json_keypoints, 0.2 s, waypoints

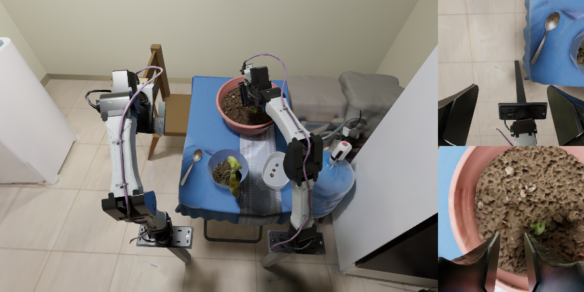R 544 -51 196, 71 29 -64, 38 -92 1, 30. L 279 291 317, 48 -2 -88, -3 -100 1, 87. Camera -176 32 988, 52 3 -86, 4 -100 0
{"right": {"points": [457.9, -86.0, 271.8, 534.1, -27.8, 195.4, 553.2, -74.0, 195.7]}, "left": {"points": [221.6, 293.4, 422.4, 277.8, 237.6, 317.6, 280.7, 344.5, 316.8]}}

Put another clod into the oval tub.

{"right": {"points": [511.9, -49.4, 241.0, 594.7, 8.7, 171.5, 612.7, -39.3, 171.7]}, "left": {"points": [221.4, 293.3, 422.5, 277.6, 237.4, 317.8, 280.5, 344.4, 316.9]}}
